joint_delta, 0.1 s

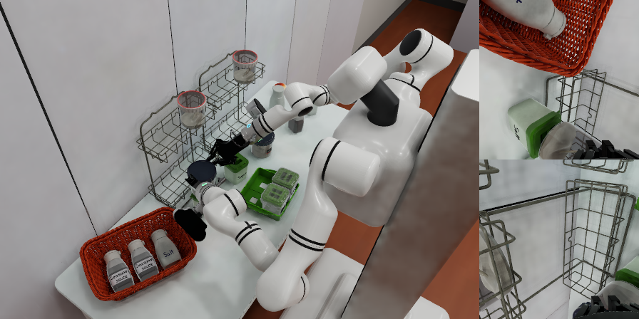R joints 43 118 -127 -91 15 53 144, 417 101 178, 56 54 -63, -70 -9 -70, 13. L joints 4 -91 101 112 -52 -46 -103, 401 207 180, 67 -39 -63, 71 9 70, 13. Camera -144 757 1102, 39 -56 -73, -82 -58 1

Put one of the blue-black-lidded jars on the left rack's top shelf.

R563480527430535581538501 L470550454564455441449501
